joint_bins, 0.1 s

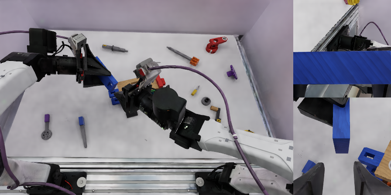R joints 58 81 48 26 10 16, 259 70 237, 67 73 -12, 69 -68 -25, 30. L joints -4 90 69 -32 63 -34, 317 127 233, 22 -91 -35, -3 -37 93, 60. Camera -2 3 704, 46 -3 -89, 0 -100 3

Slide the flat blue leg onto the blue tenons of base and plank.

128 128 128 128 128 128 89 128 128 128 128 128 126 55
